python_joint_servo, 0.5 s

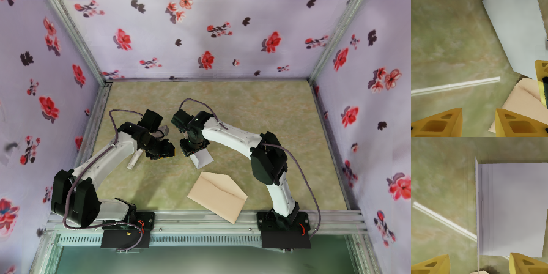R joints 54 119 103 -63 0 22, 268 55 97, 11 16 -98, 52 -85 -8, 39. L joints -23 78 58 -55 18 -28, 233 148 120, 11 -37 -92, 1 -93 38, 21. Camera -160 -8 937, 50 1 -86, 0 -100 -1
right.servo_j([0.936, 2.078, 1.801, -1.094, 0.002, 0.387])
right.gripper.move(0.039)
left.servo_j([-0.407, 1.358, 1.014, -0.957, 0.309, -0.488])
left.gripper.move(0.021)

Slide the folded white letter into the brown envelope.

right.servo_j([0.935, 2.102, 1.745, -0.991, 0.003, 0.395])
right.gripper.move(0.000)
left.gripper.move(0.020)
